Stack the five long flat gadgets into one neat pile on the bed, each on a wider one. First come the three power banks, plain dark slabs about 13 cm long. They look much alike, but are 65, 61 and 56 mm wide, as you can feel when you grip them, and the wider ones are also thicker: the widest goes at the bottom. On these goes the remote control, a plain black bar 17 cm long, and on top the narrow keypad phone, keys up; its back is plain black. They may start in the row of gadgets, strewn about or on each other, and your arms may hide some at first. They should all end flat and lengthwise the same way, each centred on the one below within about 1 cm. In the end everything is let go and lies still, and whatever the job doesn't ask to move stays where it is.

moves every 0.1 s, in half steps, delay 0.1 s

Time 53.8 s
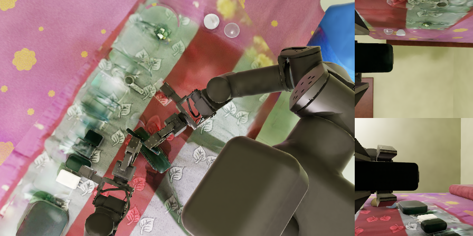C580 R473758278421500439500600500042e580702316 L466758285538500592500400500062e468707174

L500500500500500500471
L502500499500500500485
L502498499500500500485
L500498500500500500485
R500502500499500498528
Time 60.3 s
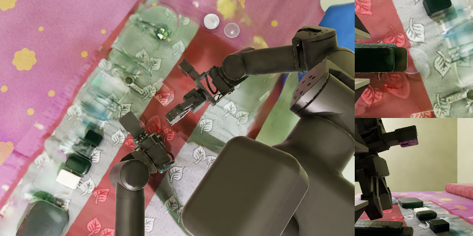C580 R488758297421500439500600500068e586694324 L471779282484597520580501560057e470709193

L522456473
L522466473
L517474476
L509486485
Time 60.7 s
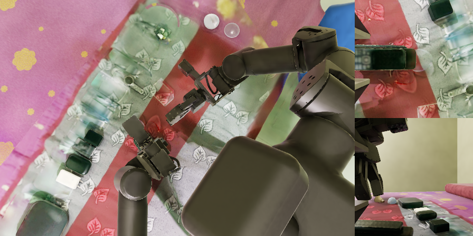C580 R488758297421500439500600500068e586694324 L475770277484597520580501560057e471710188

L502496493
hold
hold
hold
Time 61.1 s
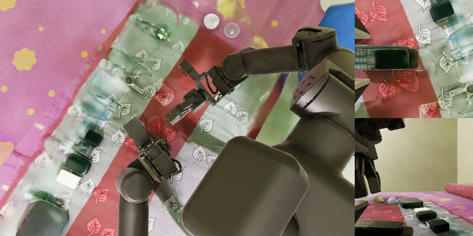C580 R488758297421500439500600500068e586694324 L476769276484597520580500560057e471710186

hold
hold
hold
hold
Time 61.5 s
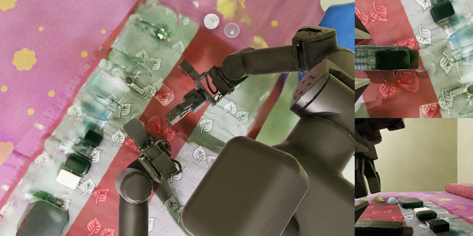C580 R488758297421500439500600500068e586694324 L476769276484597520580500560057e471710186

hold
hold
hold
hold
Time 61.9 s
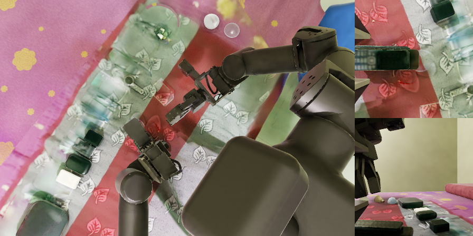C580 R488758297421500439500600500068e586695324 L476769276484597520580500561057e471710186

hold
hold
hold
hold
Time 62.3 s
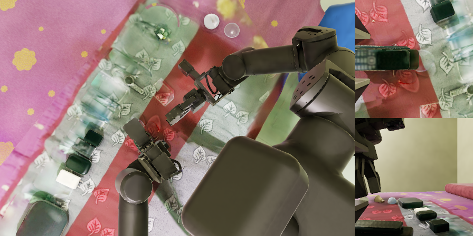C580 R488758297421500439500600500068e586695324 L476769276484597520580500561057e471710186

done
